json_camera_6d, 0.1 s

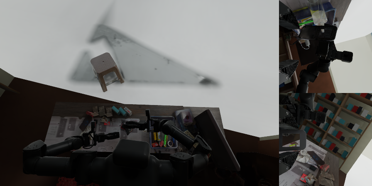R -107 253 1115, -98 1 20, 19 -12 97, 47. L -161 322 1070, 98 -10 16, 15 -9 -98, 68. Camera 1373, 0 -40 -92
{"right": {"position": [-0.107, 0.253, 1.115], "rotation": [-0.033, -0.993, -0.114, 0.193, -0.118, 0.974], "gripper": 0.047}, "left": {"position": [-0.161, 0.322, 1.070], "rotation": [-0.113, -0.991, 0.075, 0.148, -0.091, -0.985], "gripper": 0.068}}

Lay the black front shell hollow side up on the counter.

{"right": {"position": [-0.094, 0.257, 1.100], "rotation": [0.077, -0.997, -0.033, 0.098, -0.025, 0.995], "gripper": 0.036}, "left": {"position": [-0.153, 0.322, 1.071], "rotation": [-0.115, -0.991, 0.071, 0.121, -0.085, -0.989], "gripper": 0.068}}
